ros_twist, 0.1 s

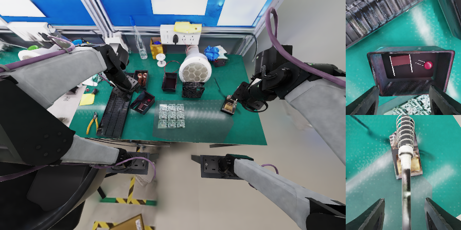R 282 -287 174, 32 -22 -92, -57 -82 0, 43. L 320 234 122, 6 3 -100, 85 -53 4, 53. Camera 52 0 563, 35 3 -94, 4 -100 -2

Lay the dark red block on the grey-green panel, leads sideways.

right_twist: {linear: {x: 0.017, y: -0.004, z: 0.001}, angular: {x: -0.02, y: -0.07, z: -0.03}}
right_gripper: {position: 0.042}
left_twist: {linear: {x: 0.008, y: -0.006, z: -0.032}, angular: {x: -0.05, y: 0.06, z: 0.20}}
left_gripper: {position: 0.052}
